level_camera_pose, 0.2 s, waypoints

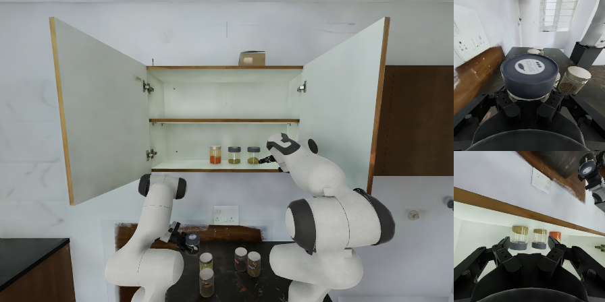R 227 199 1042, -42 35 84, -87 10 -48, 85. L -221 766 1092, 90 44 2, 0 3 -100, 81. Camera 919, 0 14 99, 100 0 0
R557550511458535584413510452085 L445692523590544502500503400081

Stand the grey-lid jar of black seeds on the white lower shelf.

R548558495449527582420522444085 L447667519589543516518500402051
